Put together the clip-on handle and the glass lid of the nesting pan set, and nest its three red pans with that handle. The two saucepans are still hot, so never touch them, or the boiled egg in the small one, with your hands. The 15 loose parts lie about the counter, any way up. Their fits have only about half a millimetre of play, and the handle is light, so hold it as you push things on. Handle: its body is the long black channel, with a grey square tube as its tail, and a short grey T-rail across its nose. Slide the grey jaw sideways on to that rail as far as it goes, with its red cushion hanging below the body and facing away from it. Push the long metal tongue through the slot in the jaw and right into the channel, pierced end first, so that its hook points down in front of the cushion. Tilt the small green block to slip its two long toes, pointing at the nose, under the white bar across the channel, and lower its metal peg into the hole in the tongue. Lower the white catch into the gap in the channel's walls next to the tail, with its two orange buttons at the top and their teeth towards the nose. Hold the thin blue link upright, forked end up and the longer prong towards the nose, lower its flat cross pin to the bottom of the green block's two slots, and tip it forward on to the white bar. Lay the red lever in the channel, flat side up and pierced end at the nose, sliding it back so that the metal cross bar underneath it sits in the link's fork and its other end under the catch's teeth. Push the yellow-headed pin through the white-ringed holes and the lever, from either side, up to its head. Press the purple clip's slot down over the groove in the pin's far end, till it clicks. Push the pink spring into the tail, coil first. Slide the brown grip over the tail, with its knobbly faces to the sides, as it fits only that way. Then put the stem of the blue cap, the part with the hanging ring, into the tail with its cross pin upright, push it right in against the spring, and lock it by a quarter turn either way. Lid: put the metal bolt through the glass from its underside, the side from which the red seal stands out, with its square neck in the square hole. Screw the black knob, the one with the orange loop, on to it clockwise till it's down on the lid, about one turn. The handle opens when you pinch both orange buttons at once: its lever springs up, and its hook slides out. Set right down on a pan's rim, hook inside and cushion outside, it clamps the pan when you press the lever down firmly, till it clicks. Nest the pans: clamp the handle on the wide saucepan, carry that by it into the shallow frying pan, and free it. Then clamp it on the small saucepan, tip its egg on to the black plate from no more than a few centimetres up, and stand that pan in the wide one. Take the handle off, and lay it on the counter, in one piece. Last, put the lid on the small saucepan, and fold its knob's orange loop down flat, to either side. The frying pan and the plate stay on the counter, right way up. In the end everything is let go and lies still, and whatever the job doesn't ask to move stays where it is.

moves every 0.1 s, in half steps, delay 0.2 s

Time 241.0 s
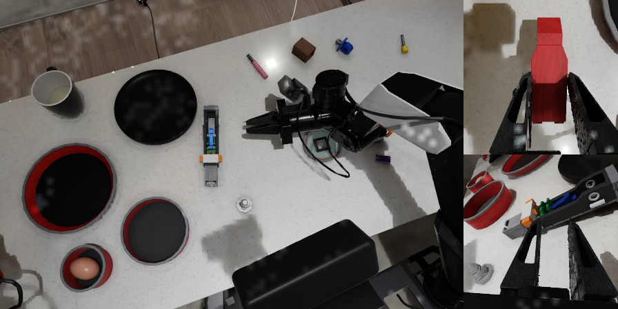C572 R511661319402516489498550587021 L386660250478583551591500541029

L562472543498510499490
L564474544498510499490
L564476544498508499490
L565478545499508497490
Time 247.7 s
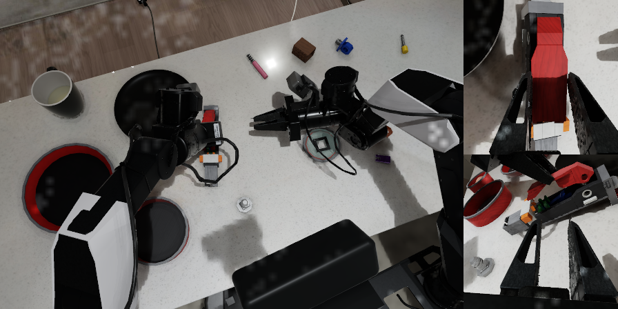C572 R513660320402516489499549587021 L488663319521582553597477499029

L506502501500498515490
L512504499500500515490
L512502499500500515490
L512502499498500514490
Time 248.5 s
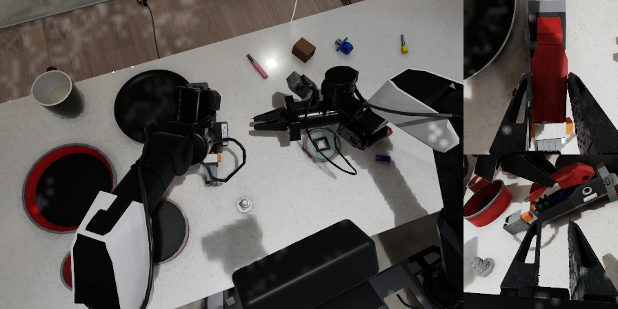C572 R513660320402516489499549587021 L488664319502585552600496502029

L509506500
L506512501
L504516500
L502518501
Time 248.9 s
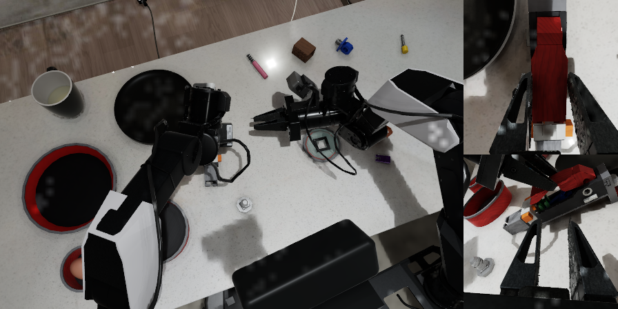C572 R513660320402516489499549587021 L488665319499585553600500502029

L500514500
L501508498
L503504499
hold
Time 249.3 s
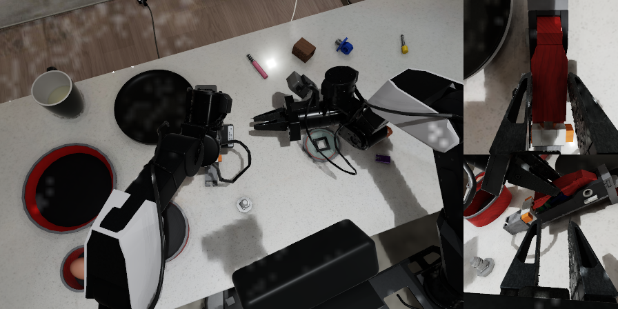C572 R513660320402516489499549587021 L489666319499585553600501501029

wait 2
L501500503498498499490
L499498506
L499500506
L500504504504498500490
L499506502
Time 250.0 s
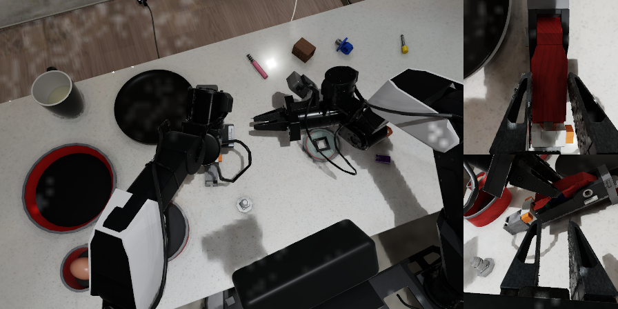C572 R513660320402516489499549587021 L489667319499586552600501501029

L499510497504500500490
L502506495
L504504491
L502502490
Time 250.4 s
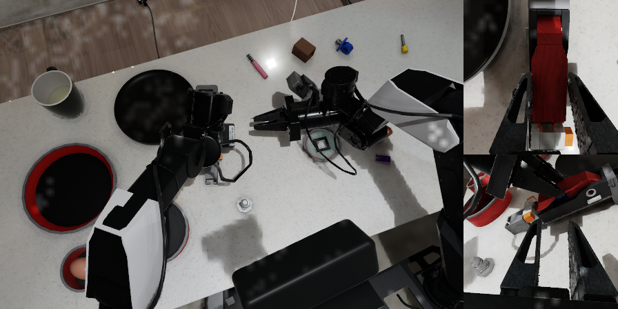C572 R513660320402516489499549587021 L489668320499583555600500502029

L500502489
L499504487
L499504487
L500504489
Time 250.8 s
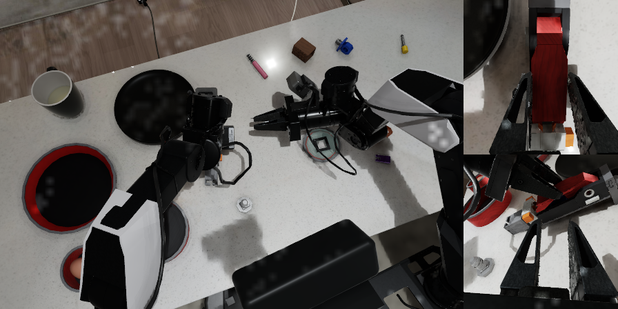C572 R513660320402516489499549587021 L489668319499583556600500502029

L501504492
L501504494
L501504494
L502502496
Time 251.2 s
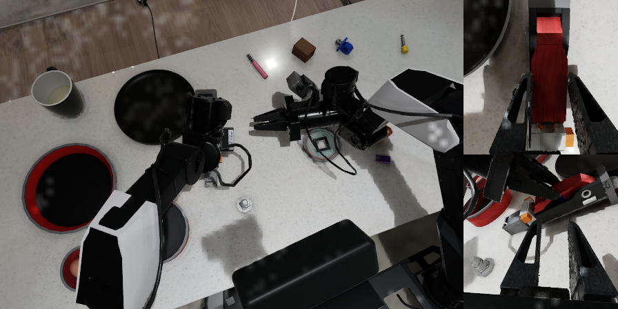C572 R513660320402516489499549587021 L489668318499583555600500502029

L502502496
hold
hold
hold
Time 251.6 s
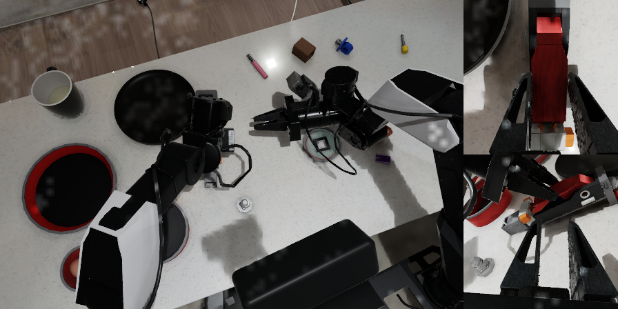C572 R513660320402516489499549587021 L489668318499583555600500502029

L499502502
L496500505496502500490
L497498507494502499490
L497498507494500499490
L499500508500500500490
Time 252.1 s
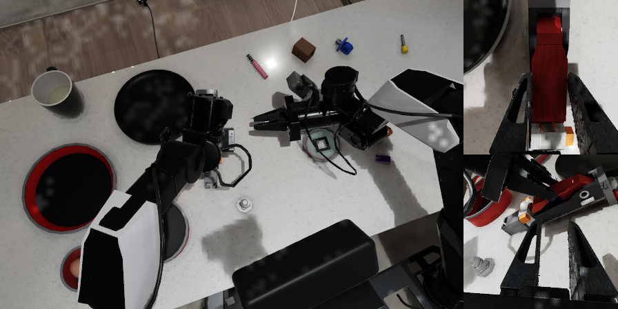C572 R513660320402516489499549587021 L489667318498585553600501501029

L498506505506500501490
L497508503507500499490
L497510501506500501490
L499508497
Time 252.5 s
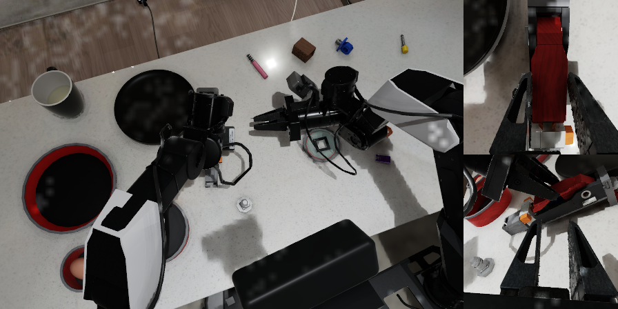C572 R513660320402516489499549587021 L489667318499584554600501501029

L502506495
L501508492
L498508490
L498508490
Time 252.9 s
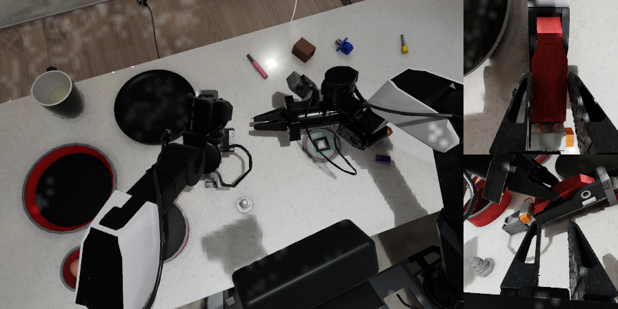C572 R513660320402516489499549587021 L489668318499583556600500502029

L499508488
L500508491
L499508493
L498508495
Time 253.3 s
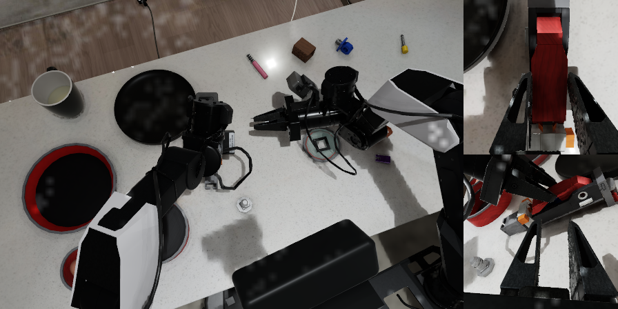C572 R513660320402516489499549587021 L489668317499583556600501502029

L497508497
L499508497
L499508497
L499508497
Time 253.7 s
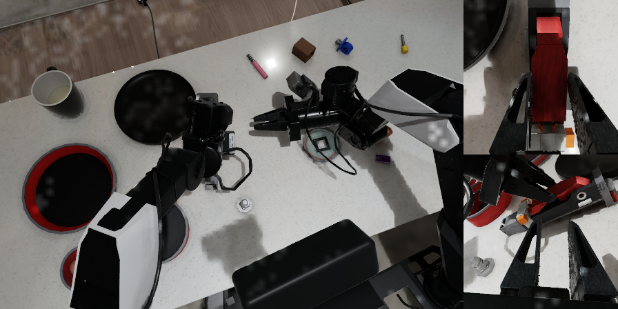C572 R513660320402516489499549587021 L489668317499583556600501502029

L499508497
L499506497
L499506497
L501506498
L502506496
L502506496
L501504498
L499504497
L498504499496500498490
L497502503
L498500504494500499490
L498498505494500499490
L498498505
L498498505
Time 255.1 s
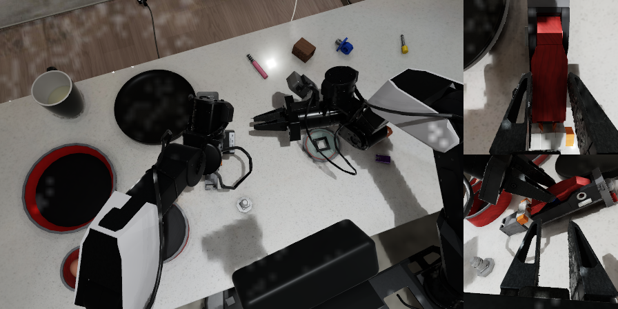C572 R513660320402516489499549587021 L489668317498585553600501501029

L498502505503500497490
L496506505505500498490
L497506503
L497508503504500500490
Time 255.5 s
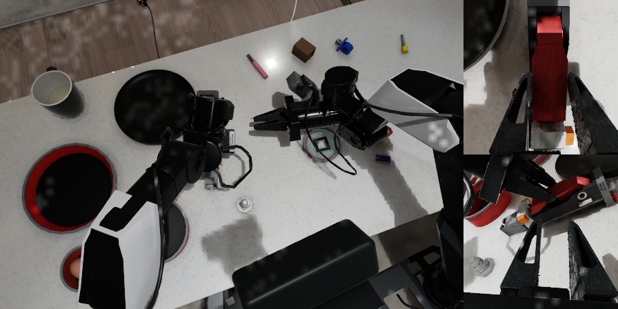C572 R513660320402516489499549587021 L489668317499584554600501501029

L499508497
L502506495
L501506492
L501502494
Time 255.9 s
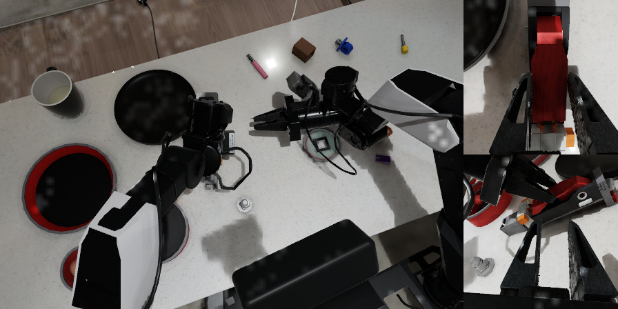C572 R513660320402516489499549587021 L489668317499583555600501501029

L501504492
L500504489
L501504492
L500504496
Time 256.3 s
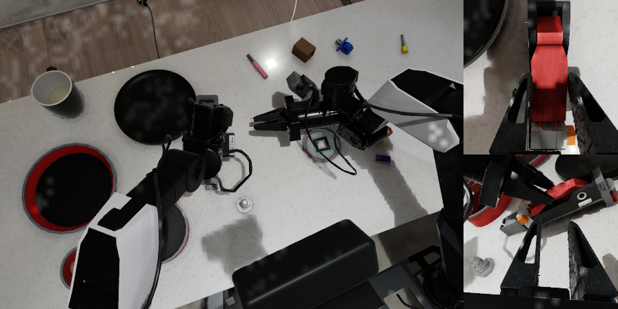C572 R513660320402516489499549587021 L489668316499583556600501501029

L500504496
L500504496
L502502496
L500504496
L500504496
L499504497
L500502500
L500500500
L500498500496500498514
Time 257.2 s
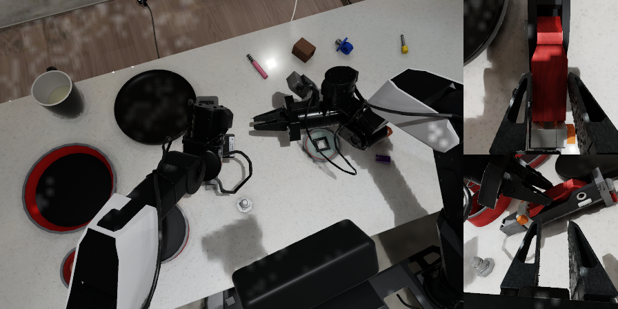C572 R513660320402516489499549587021 L489669316499583556600501501029

L502496501498500499510
L501496503498500499508
L501474518508498497500
L499450517513496495500
